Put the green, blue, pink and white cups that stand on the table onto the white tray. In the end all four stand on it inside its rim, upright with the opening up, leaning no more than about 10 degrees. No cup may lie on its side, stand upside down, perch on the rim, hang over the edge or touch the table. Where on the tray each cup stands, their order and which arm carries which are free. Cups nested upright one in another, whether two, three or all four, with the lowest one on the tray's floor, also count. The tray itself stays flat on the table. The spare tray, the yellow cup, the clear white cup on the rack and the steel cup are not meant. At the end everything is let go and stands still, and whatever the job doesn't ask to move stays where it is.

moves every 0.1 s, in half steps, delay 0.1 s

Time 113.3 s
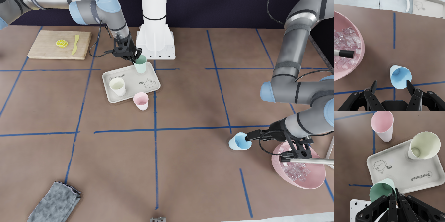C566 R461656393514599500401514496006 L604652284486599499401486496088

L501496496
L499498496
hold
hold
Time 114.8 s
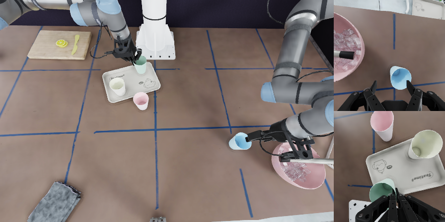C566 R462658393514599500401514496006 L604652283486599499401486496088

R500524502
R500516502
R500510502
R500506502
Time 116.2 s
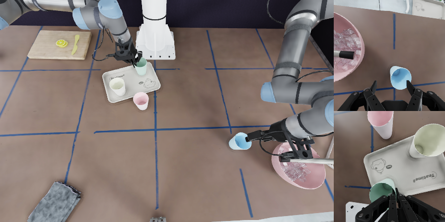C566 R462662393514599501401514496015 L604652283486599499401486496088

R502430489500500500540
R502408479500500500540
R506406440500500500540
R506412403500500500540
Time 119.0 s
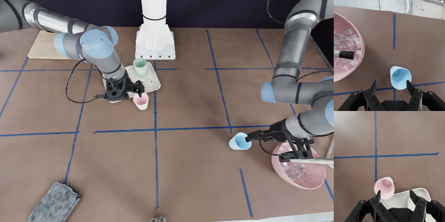C566 R465653335514599500401514496088 L604653283486599499401486496088

R513586505 L485584499
R511572504500500500460 L487568499500500500460
R507552505500500500460 L492550500500500500460
R503530504500500500460 L494528499500500500460
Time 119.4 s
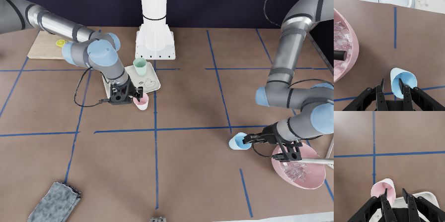C566 R466661335514599500401514496049 L603661283486599499401486496048

R501514504500500500460 L496510501500500500460
R500504502500500500460 L498502500500500500462
R498498502500500500472 L498496500500500500476
R498480502500500502485 L498478500500500500490
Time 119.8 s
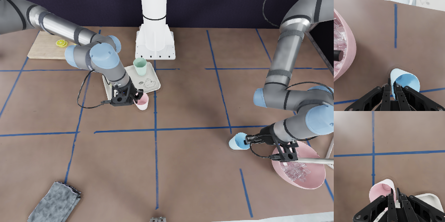C566 R466663335515599500401515495012 L602663283486599499401486496010

R498462502500500502492 L498458500500500500492
R497422505500500502495 L484426512500502500494
R497384505500500500495 L472398522500502500494
R487344515500500500495 L433388551500504500494
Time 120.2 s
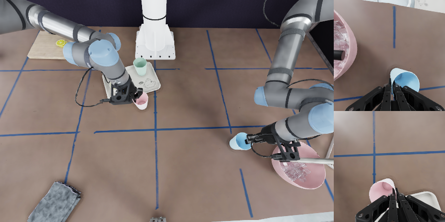C566 R466658335514599500401514495006 L601658284486599499401486496006

R478314523 L401386576500506500494
R455306546 L368404601500508500494
R432306567 L343424621500510500494
R402338598 L329448632500510500494
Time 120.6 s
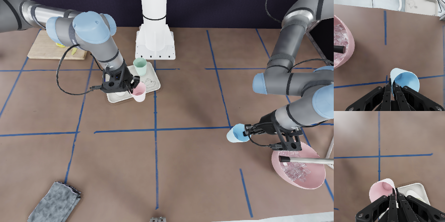C566 R464639338514599500401514495006 L591646291486599500401486498006

R378366622 L320466638500510500494
R358412642 L317480641500512500494
R347448655 L315488643500512500494
R343494660 L313494643500512500494
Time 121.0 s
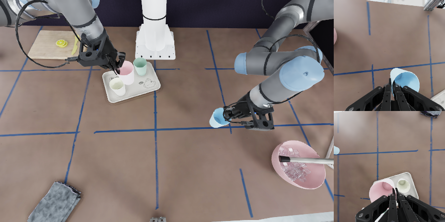C566 R451622351514599500401514495006 L569641307486599500401486503006

R345528659 L313496643500512500494
R366576641 L313498641500514500494
R383614623 L311496642500514502494
R415644589 L311498642500514502494
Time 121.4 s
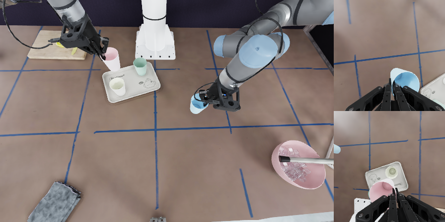C566 R433624369514599500401514495006 L547641324486599501401486508006

R440666564 L311498642500514502494
R461664539 L311500642500512500494
R476654523 L311502642500512500494
R486624513 L311508642500512500494
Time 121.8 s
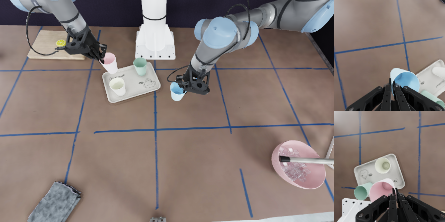C566 R426642378514599500401514495006 L525641340486599502402486514006

R491596508 L311516642500512500494
R493564504 L322532635500510500494
R495540503 L333546627500508500494
R496522501 L364564604500506500494
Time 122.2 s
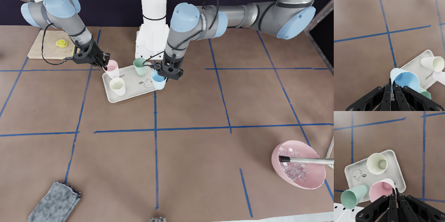C566 R425654379514599500401514495006 L502643357486599503403486518006

R496512503 L391576584
R496508503 L424572557
R498504502 L452564537500504500494
R498504500 L472546522
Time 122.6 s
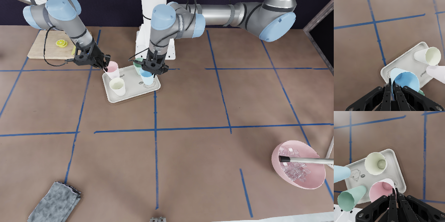C566 R425656379514599500401514495006 L488652368486599503403486520006

L486528511
L493516506
L496508503
L496504503
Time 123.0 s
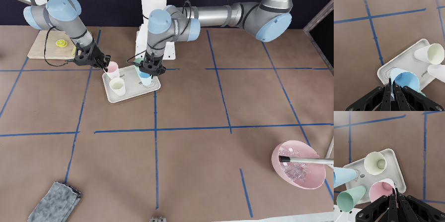C566 R424657379514599500401514495006 L486656369486599503403486521006

hold
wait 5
R500512502 L504512499
R502526502 L506526499
R503532504 L506532499
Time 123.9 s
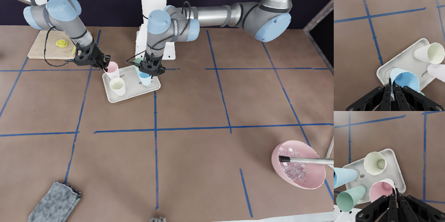C566 R424657379514599500401514496006 L486656369486599503403486522006

R503536504 L508538500
R505528503 L506530501
R504522501 L506524501
R504514501 L504516501
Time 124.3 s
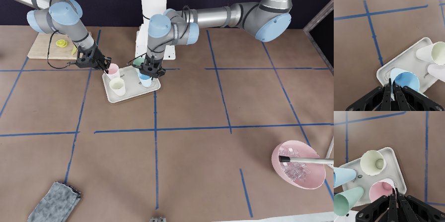C566 R424661379514599500401514496006 L486660369486599503403486522006

R504508501 L504510499
R502504502 L504506499
L504504499
L504502499
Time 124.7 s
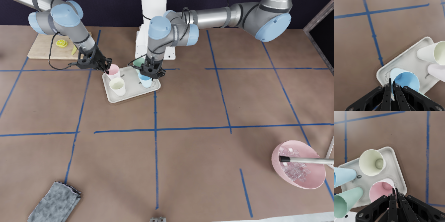C566 R424662379514599500401514496006 L486661369486599503403486522006

hold
hold
hold
hold
R500498500500500500540 L500496500500500500540
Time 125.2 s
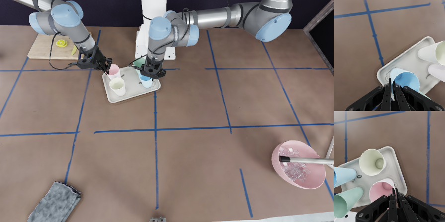C566 R425662379514599500401514495006 L487662369486599503403486522006

R500496500500500500540 L498494500500500500540
R500478500500500500540 L498476500500500500540
R500460500500500500540 L498458500500500500540
R495420497500500500540 L504420497500500500540
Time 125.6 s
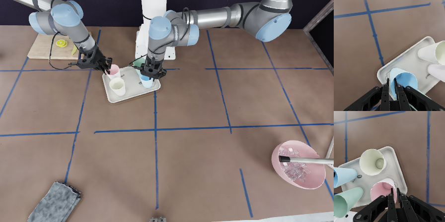C566 R425661379514599500401514495022 L487661370487599503403486522025

R489386494500500500540 L507384496500500502540
R461370482500500500540 L538368494500500502540
R434362469500500500540 L566360492500500502540
R398384452500500500537 L606382488498500500533
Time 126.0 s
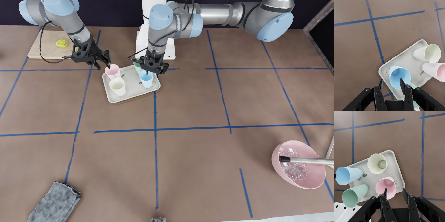C566 R423650378514599500401514495058 L489649369486599503403486521062

R371406439500500500525 L640406485500500500520
R366432436500500500511 L646434484500500500506
R370452437 L642452485
R396466450 L616468488
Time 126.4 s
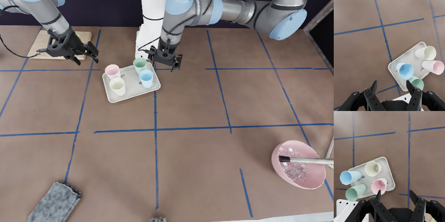C566 R408637371514599500401514495089 L505637367486599503403486521088

R416478462 L590478491
R444488475 L558486494
R464494485 L536492497
R480496492 L518494498
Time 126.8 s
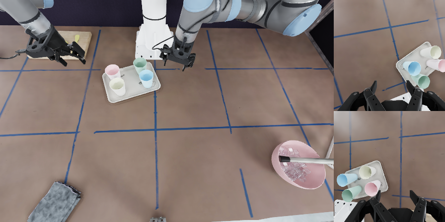C566 R400635366515599500401515495089 L515634366486599504403486521088

R489498496 L508496498
R493500497 L504498499
R496500499
hold
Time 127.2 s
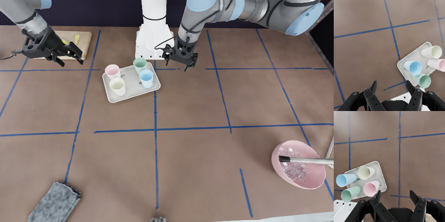C566 R398634366514599500401514495089 L517634366486599504403486521088

hold
hold
hold
hold
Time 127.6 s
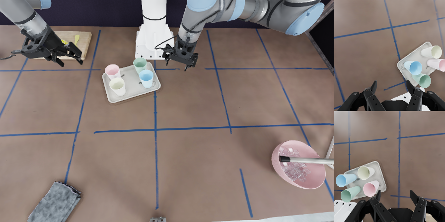C566 R398634366514599500401514495089 L517634366486599503403486521088

hold
hold
hold
hold
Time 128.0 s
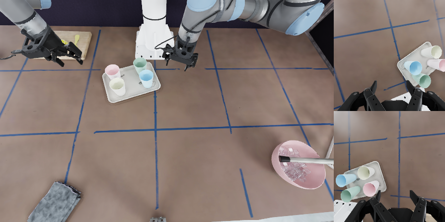C566 R398634366514599500401514495089 L517634366486599503403486521088

hold
hold
hold
hold
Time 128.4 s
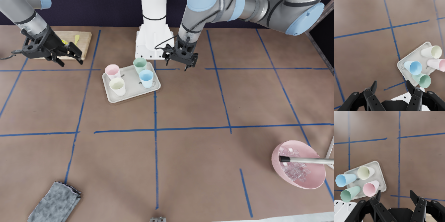C566 R398634366514599500401514495089 L517634366486599503403486521088

done
